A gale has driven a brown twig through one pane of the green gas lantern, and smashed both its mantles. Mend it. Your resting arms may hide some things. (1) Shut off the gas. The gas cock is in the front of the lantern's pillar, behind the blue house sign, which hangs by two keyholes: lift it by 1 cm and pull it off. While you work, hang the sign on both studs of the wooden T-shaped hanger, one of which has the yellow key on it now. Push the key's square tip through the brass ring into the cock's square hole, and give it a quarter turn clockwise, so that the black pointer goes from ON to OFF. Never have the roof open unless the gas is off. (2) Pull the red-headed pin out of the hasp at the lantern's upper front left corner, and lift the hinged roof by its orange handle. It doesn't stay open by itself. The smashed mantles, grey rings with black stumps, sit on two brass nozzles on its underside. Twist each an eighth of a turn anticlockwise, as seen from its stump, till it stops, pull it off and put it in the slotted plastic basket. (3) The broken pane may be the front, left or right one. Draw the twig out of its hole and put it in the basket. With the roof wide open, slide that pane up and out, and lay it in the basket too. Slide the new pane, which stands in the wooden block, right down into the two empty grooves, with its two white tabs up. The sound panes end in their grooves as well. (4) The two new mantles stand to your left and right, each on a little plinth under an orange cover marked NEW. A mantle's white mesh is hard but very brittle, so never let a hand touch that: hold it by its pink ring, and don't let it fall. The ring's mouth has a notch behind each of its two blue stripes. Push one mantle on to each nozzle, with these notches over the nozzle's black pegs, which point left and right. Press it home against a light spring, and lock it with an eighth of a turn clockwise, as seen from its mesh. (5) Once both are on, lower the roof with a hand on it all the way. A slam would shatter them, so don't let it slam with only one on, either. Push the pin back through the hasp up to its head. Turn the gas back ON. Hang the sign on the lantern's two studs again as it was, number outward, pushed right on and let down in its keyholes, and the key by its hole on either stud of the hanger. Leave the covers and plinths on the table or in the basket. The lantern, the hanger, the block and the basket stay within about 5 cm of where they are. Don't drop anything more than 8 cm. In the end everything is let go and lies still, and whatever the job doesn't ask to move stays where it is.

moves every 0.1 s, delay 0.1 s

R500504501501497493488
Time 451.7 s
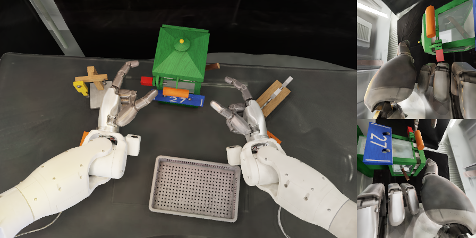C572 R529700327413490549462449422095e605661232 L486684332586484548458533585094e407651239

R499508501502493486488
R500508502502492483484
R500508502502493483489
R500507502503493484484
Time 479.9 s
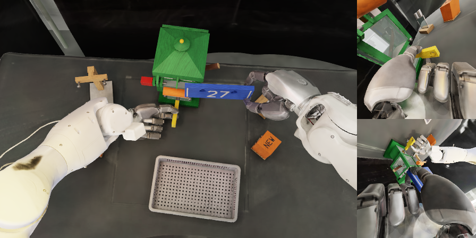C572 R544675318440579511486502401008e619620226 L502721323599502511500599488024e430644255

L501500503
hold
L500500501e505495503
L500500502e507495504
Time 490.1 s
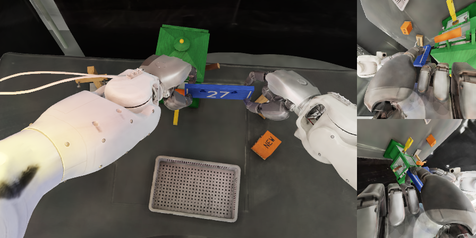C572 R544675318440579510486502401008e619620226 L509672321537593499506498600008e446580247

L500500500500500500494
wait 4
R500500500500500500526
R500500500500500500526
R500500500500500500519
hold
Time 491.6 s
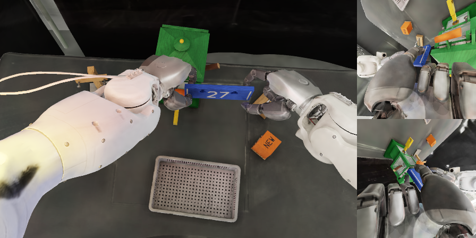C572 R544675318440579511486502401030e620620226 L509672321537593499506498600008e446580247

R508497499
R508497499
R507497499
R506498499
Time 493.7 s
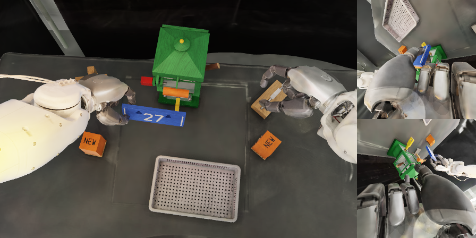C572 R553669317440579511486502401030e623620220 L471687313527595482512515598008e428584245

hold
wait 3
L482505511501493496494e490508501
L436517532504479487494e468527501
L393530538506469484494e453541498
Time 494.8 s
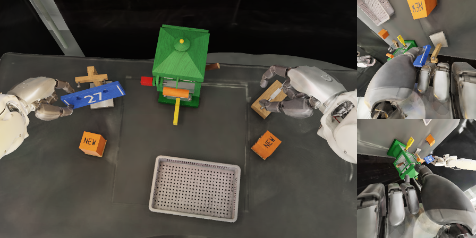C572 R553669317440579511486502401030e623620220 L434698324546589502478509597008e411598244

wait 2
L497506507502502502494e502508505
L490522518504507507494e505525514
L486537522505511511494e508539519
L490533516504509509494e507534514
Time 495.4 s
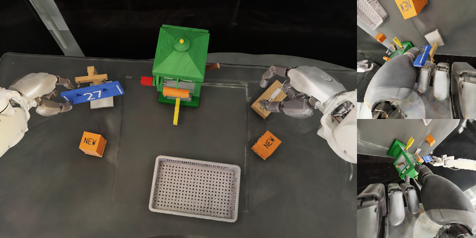C572 R553669317440579511486502401030e623620220 L431703329540592503484503599008e413603246

L497516505501504503494e503516506
L500504500
hold
hold
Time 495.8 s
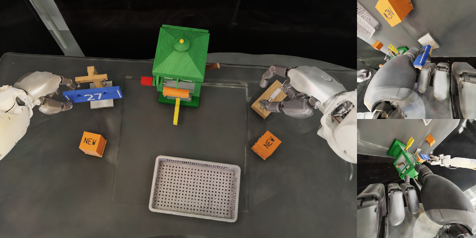C572 R553669317440579511486502401030e623620220 L429710332536593503489501599008e414611250

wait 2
L498500504500499501494
L497500507
L498500508
L499501507
L499501506
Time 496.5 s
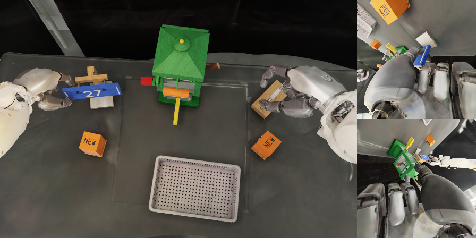C572 R553669317440579511486502401030e623620220 L428710335535594503489501599008e415612251

L500500506
L500500506
L500500503e495505498
L500501502e494505497
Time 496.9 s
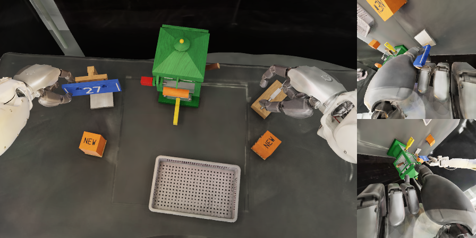C572 R553669317440579511486502401030e623620220 L428709337535594503489501599008e416614251

L498501503
L499500504
L499500504
L499500503
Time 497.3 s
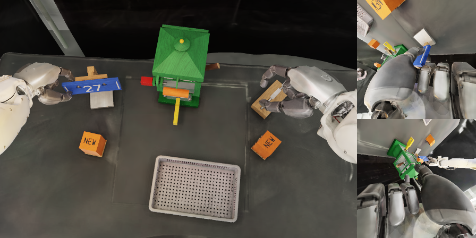C572 R553669317440579511486502401030e623620220 L428710338535594503489501599008e415616251

L500501503
L500500503
L500502501
L500503500
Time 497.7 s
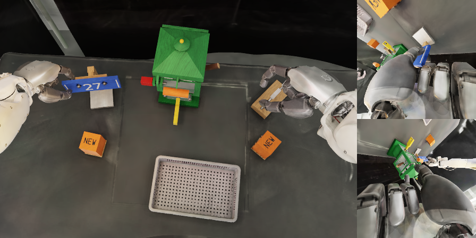C572 R553669317440579511486502401030e623620220 L427710340535594503489501599008e415617251

L501503500
L500503501e495505497
L500503500e494506497
L498504499
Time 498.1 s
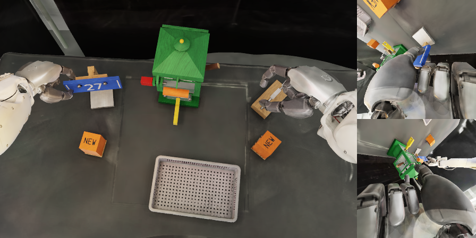C572 R553669317440579511486502401030e623620220 L428711340535594503489501599008e415619251

L499503500
hold
hold
hold
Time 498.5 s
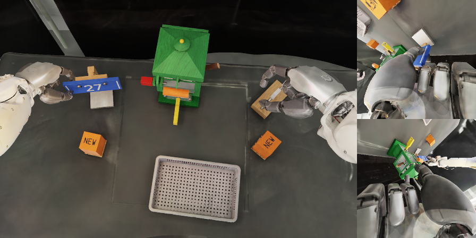C572 R553669317440579511486502401030e623620220 L428712340535594503489501599008e414620251

hold
L500500500500499500526
L500500500500499500526
L500500500500500500518
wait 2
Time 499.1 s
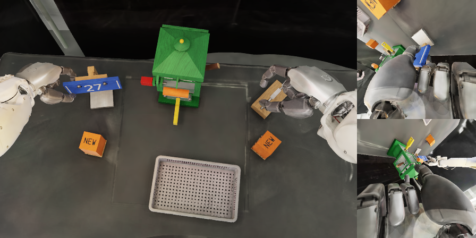C572 R553669317440579511486502401030e623620220 L427712340535594504488501599029e414620251

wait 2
L495497499
L491495499
L489494499
L491495499
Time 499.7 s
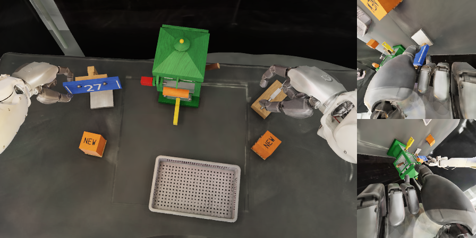C572 R553669317440579511486502401030e623620220 L426711339535594504488501599029e414619251

L490494499
L489492499
L489491500
L491489500
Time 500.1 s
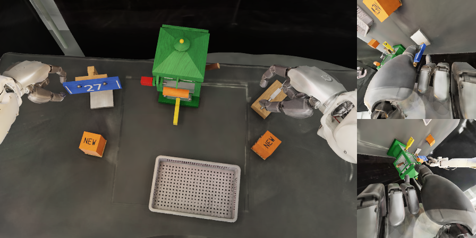C572 R553669317440579511486502401030e623620220 L421708339535594503488501599029e411618249

L492488499e490496492
L493487499e489496492
L494492500
L498497500
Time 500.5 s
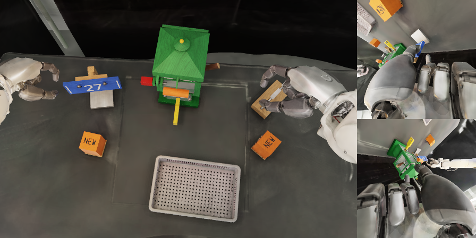C572 R553669317440579511486502401030e623620220 L418703339535594503488501599029e409616247

hold
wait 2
R499500500e499500501
R497499500499500502500e499500502
R493498500498500505500e498500503
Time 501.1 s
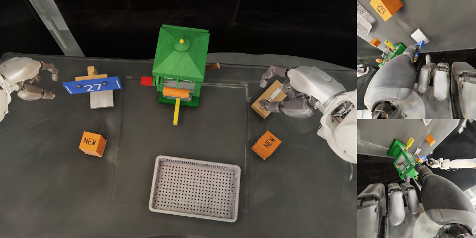C572 R553669317440579510486502401030e623620220 L418703339535594503488501599029e408616247

R489497501498500507500e498501504
R486496501497501509500e498501505
R484494500496501511500e497501506
R482493501496501513500e497502507
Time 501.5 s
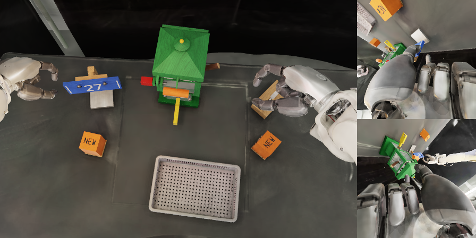C572 R548667317431572507485496401030e622620222 L418703339535594503488501599029e408616247

R481492502496502515500e496503508
R480492503495503516500e496503509
R480490504494503517500e495503510
R481490506493504519500e494504510
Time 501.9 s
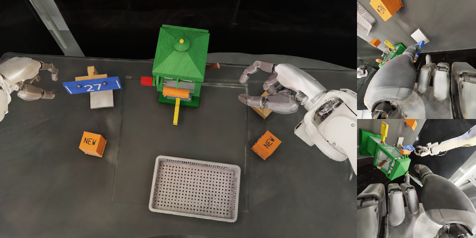C572 R539663318416554505484485402030e620621225 L418703339535594503488501599029e408616247

R482490508493505520500e494505511
R483491509492506520500e494506511
R485492511491508520500e493506511
R488494513490509520500e493506511
